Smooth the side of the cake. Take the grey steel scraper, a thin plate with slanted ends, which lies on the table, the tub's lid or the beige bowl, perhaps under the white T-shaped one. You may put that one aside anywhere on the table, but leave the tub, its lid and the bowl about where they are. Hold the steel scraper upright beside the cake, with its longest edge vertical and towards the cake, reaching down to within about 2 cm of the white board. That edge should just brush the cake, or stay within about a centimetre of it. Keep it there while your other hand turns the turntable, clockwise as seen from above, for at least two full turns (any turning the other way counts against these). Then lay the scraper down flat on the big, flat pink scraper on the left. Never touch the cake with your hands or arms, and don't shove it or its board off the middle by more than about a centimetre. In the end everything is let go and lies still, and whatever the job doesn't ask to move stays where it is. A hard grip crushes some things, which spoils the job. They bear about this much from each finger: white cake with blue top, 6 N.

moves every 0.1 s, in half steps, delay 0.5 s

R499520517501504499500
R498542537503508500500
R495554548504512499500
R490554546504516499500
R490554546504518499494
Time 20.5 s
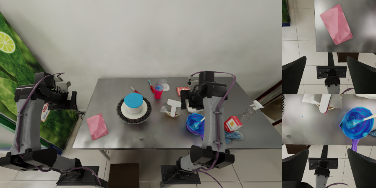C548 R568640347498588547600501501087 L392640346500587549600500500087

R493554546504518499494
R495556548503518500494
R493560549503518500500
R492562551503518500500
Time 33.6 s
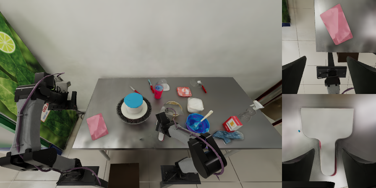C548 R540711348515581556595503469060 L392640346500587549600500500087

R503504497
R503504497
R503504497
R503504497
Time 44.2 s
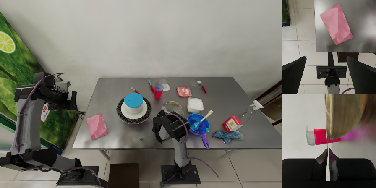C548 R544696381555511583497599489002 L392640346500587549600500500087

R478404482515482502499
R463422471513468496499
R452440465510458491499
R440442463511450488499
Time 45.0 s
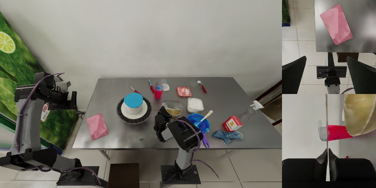C548 R542681379548507587498600493002 L392640346500587549600500500087

R429440456513440488499 L545496500512506468500
R429446454513440488499 L565494501517508456494
R433448452513442488499 L575490494517508447494
R435452448515440487499 L580486493517510444493
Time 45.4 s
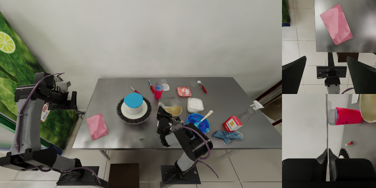C548 R535673374525500597504600499002 L392640346500587549600500500087

R436452444516440488499 L583486493517512441500
R437456441516440488499 L584486495517512441495
R435460437515440489499 L585484490517512441500
R438460434515440489499 L586482488515512441494
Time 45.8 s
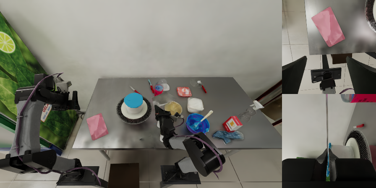C548 R525664369497494600508599507002 L398640347512584553599487497084

R440454433518440490499 L586482485512514441500
R443450430520440490499 L587482483509518441494
R442446429522440491499 L587482481507520442500
R445444426523440493499 L592482477504526445494
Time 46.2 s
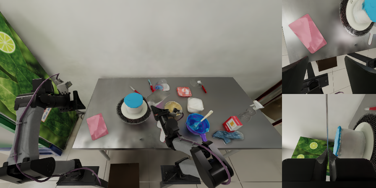C548 R516657364470489595510598515002 L409639348535572560592463489077

R447448424523440493499 L592480471500528446495
R452452422523440493499 L592482468497532449493
R453454421523440493499 L591482467493534450495
R456456421523442493499 L591482464490538453492
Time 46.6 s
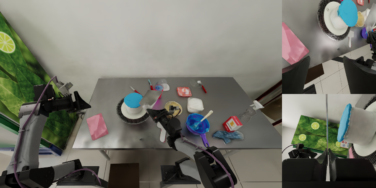C548 R509655356444487582509597521002 L419637348555553565580443480070

R457460423523442493499 L589484461487540455494
R461466427520446493499 L582486459484540461492
R465472434517452492499 L572490460480538469494
R468474440516458494499 L558494466480534475500
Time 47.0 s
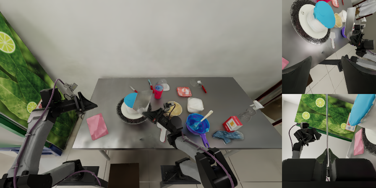C548 R501650347423485562505595530002 L432635348573533559560428465062

R477480456512470495499 L538504477482522483500
R482482465509476498499 L529508479481520488494
R483484469509478498499 L528506483485518489494
R482484471507480499499 L528506486489518491500
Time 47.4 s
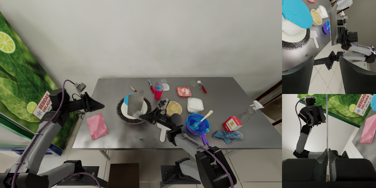C548 R495646337409483538499592539002 L446631346588515544537420453053

R483482472507482499499 L525508486489516491500
R484482476507484499499 L522508486489516491500
R486480478508484500499 L522508486489514494500
R486484478507484499499 L521510487489514494500
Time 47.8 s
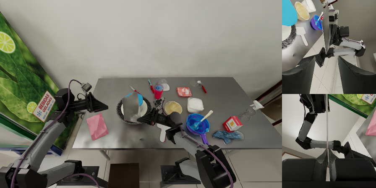C548 R492644331404484523495591542002 L452629343594509533524415453047

R487484479506486500499 L519510491490512495500
R490484482506490500499 L513512491489510497500
R492486488504494502499 L509512492490508498500
R492486491504496502499 L505512493493506498500
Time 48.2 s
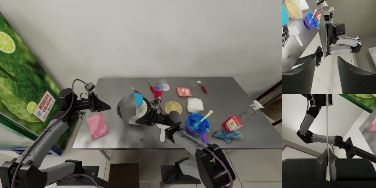C548 R491643328402485515493590544002 L456629342596504526517414451046

R492486494 L503512495494504500500
R492484494 L503512495494504500500
R496488496 L504512496
R497494497 L504510496
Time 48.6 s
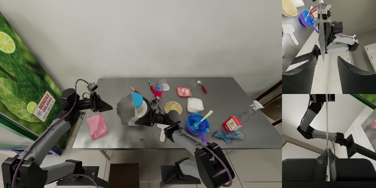C548 R490643327401486509491589544002 L458628341597502522513413453046

R499496499 L503506497
hold
R500496500
R500496500
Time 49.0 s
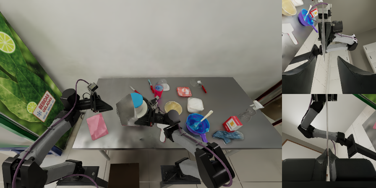C548 R489642326401485508490589545002 L458629341598502521512412454046

hold
hold
hold
hold
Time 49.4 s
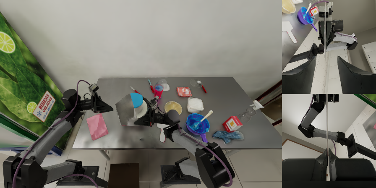C548 R489642326401486507490589545002 L459630341598502520511412455046

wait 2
L514502504500500500492
L526502509500500500492
L532504512
L519502515
L515496516501492501492
L515494516503492500492
L518494517503494500495
L518494517503494500500
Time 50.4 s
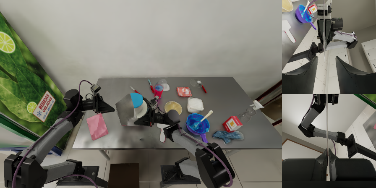C548 R489641326401485507490589545002 L462630340599502517510412454038

L518492517503494500500
L518488517504494499500
L512484516504494499500
L506484516504494499486
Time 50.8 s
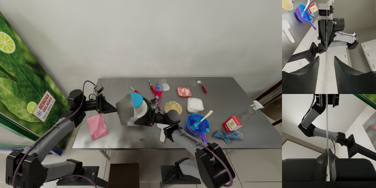C548 R489641326401485507490589545002 L465632340599503517510411455031

L502482514504494499486
L501480513506494497492
L502480511507494499500
L501480510504494499500
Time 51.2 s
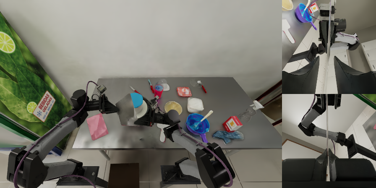C548 R489641326401485507490589545002 L468633341599504516510411456031

L500482508
L500486506503498500483
L500492503503498500483
L499496501500500500495
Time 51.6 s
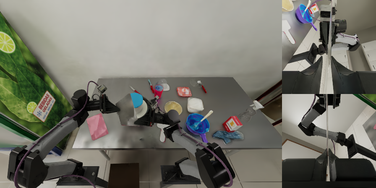C548 R489641326401485507490589545002 L468633341598503517511411456017

hold
hold
hold
hold
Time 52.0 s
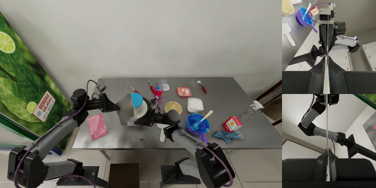C548 R489641326401485507490589545002 L468631342598503519511412455004

hold
hold
hold
R500502500500500500537
R500502500500500500537
R500502500500500500525
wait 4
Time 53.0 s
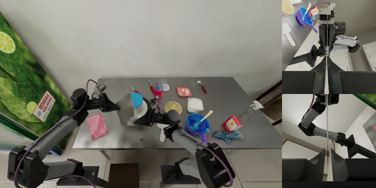C548 R489641326401485507490588546025 L468631342598503519511411455002

R524508500 L475498496503500500499
R550512498501502499500 L449498492
R539528508505508488500 L443508500518498505499
R516544509506512476500 L452516500533500510499
R493546517521516473500 L466528507544500517499
R482530527543522473500 L469530517553498517499
R474516537550526472500 L469528525560498519499
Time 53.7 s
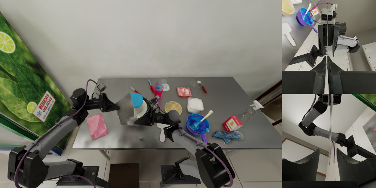C548 R490640326402483508489586549038 L467631343598503520512411456002

R474514542553530469500 L469530528560498519499
R479512546549532467495 L469534531558498520499
R482512549543534464495 L468536534557496521499
R486510547536536462491 L468540537555496523499
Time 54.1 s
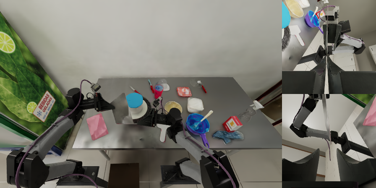C548 R492647328401496515503589546038 L460634346597506524518416449002

R490508546531536459494 L468542537555494523499
R495504545528538459491 L468544539554494521499
R498502545525538459494 L468548539554492521499
R499506547522540459491 L467556538551492521499
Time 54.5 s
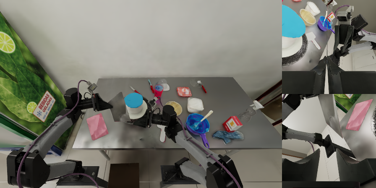C548 R488651331404511526524577559035 L455638351595508529527435429002

R500510548518540457494 L467564538547492522499
R500518548515540457491 L465562536544492522499
R503522545512538460494 L468558534543492521499
R505518539509532468500 L475550523533494516499
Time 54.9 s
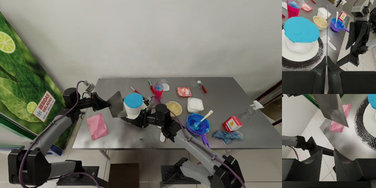C548 R484653334413527541548561563024 L451641356594508534535459415002

R506516537510534467500 L484542512519496512499
R502516536509534462500 L490536504507496507499
R500516533511534461489 L492530500503498506499
R502516536510534464489 L493530498
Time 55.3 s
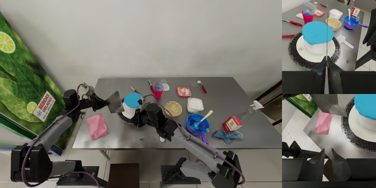C548 R482654337427540556569543559013 L446646363591507540541485410002

R507514532510532469500 L495530497
R505512530509530471500 L493530495
R503514527507530469500 L495526497
R501514526507528472500 L496516498
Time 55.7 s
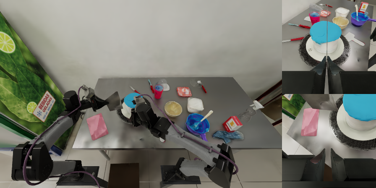C548 R481655341444549567582526550007 L444648365590507543543498410002

R503512521505522482500 L499508499
R506508516503516492500 L499504499
R507506510502512496500
R503508506499508499500
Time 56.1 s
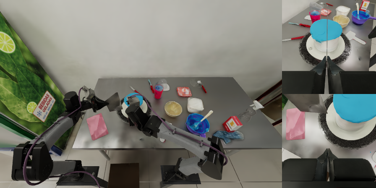C548 R480657344462554575591509540000 L444650365590508543543498410002

R500510503499506499500
R499512501
R499512501
R499508501
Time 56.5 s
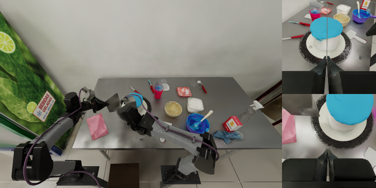C548 R481657346473554580594498533000 L444651365590509543543499410002

R499504501
hold
hold
hold
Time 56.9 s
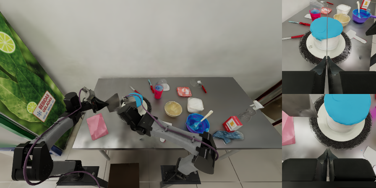C548 R481657346475554581595498531000 L444651365590509543543499410002

L505506503500500497499
L511514506502500496499
L515516508
L517518507497500494499
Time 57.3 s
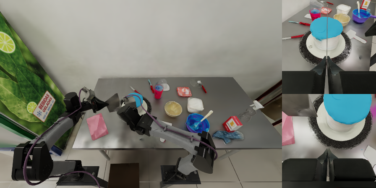C548 R481658347476554580595498530000 L444651365590509543543498410002

L518512505
L520510504497500494499
L520510504
L520510504499500496499
L517506504
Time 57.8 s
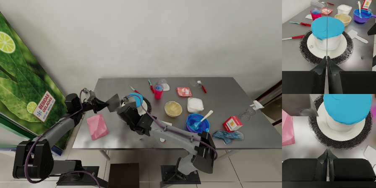C548 R481658347476554580595498530000 L444654366590507544544500410002

L514502501
L511498501
L511496501
L511496501
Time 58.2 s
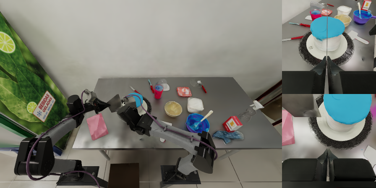C548 R481658347476554580595498530000 L445656366590505543543500410002

L511496501
L508498500
L503498500
hold
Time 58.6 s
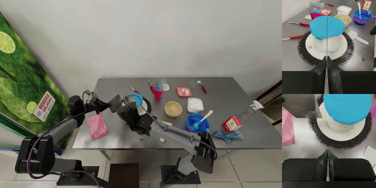C548 R481658347476554580595498530000 L446657367590505544544498410002

hold
hold
R522508513500492500500 L501502501
R545516527500484500500 L501506501
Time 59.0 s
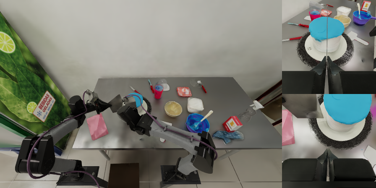C548 R481658347476554580595498530000 L447657367590504543543498410002

R568530533497476497500 L500506500
R579532531496472496500 L501506499
R570530524497466497500
R563532519497462497500
R560536519496460498500
